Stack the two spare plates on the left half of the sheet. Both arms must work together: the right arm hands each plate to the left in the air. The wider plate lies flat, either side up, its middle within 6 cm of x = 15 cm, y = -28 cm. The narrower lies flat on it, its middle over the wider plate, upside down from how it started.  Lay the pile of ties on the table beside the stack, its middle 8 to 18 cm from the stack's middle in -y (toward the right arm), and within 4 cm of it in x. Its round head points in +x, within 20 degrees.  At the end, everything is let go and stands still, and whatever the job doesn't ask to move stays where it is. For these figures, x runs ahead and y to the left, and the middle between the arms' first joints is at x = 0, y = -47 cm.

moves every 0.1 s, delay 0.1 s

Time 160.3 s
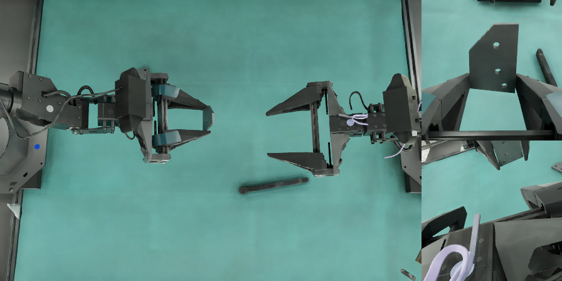C579 R521655282405530500500498600064 L495660290594533504505498400038

R507522490500498479500 L467520524498493523490
R506521491500498479500 L468521524497492523490
R505521491500498479500 L468521523497492523490
R504521490501498479500 L470518523497492523490
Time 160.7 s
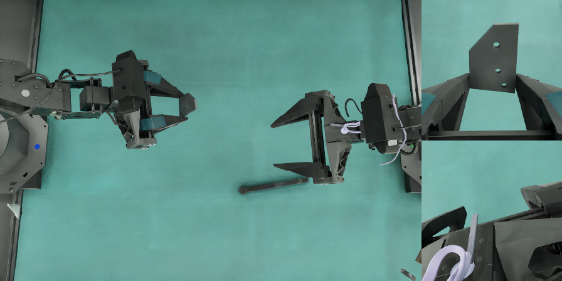C579 R524663278417556498496499600064 L482667299579560511514498401038

R503522489501497479500 L471516524496492522490
R503523490501498479500 L472514524496492521490
R502523490500499479500 L471516523495491521490
R503523489501498479500 L472515522495491521490
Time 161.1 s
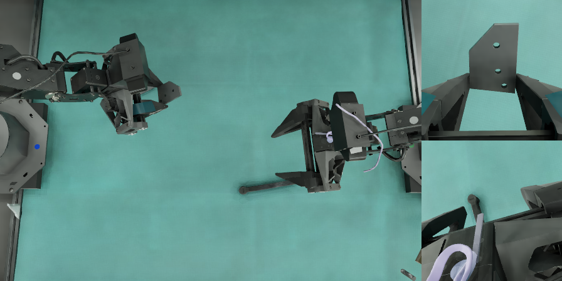C579 R526670275433574496493498600064 L472672307560579514524499403038

R503523489502498479500 L473515522494491520490
R503522489502498479500 L472519522493490521490
R502521489502498479500 L472521521493490521490
R503523490502498479500 L473522520492490521490
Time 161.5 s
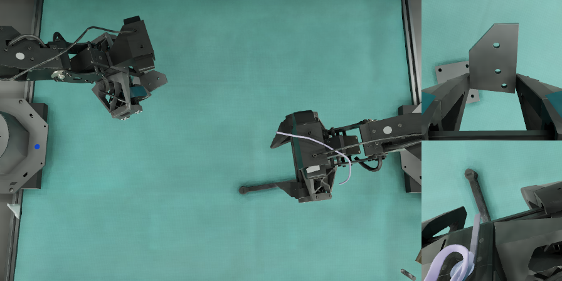C579 R526676271451587497490498599064 L464676313541590514533499406038

R504522489502498479500 L476525518492491521490
R503521489502498479500 L477528517491492521490
R504519490502498481500 L483530511491494520490
R503516492502499484500 L489529507492496517490
